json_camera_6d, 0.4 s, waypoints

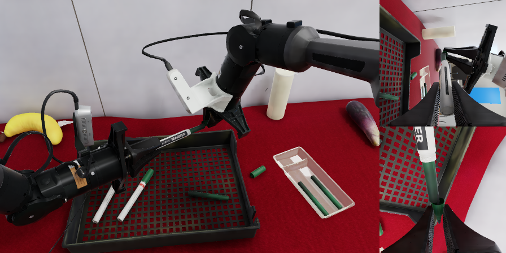R 44 -14 624, -23 50 83, -49 -80 35, 9. L -70 38 553, 79 -30 54, 16 -74 -65, 13. Camera 570, -3 -73 -69
{"right": {"position": [0.044, -0.014, 0.624], "rotation": [-0.842, 0.330, -0.427, -0.490, -0.798, 0.350], "gripper": 0.009}, "left": {"position": [-0.070, 0.038, 0.553], "rotation": [-0.596, -0.599, 0.534, 0.159, -0.741, -0.652], "gripper": 0.013}}

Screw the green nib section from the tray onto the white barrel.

{"right": {"position": [0.046, -0.012, 0.623], "rotation": [-0.845, 0.326, -0.423, -0.487, -0.797, 0.357], "gripper": 0.000}, "left": {"position": [-0.070, 0.038, 0.553], "rotation": [-0.598, -0.598, 0.534, 0.157, -0.740, -0.653], "gripper": 0.000}}
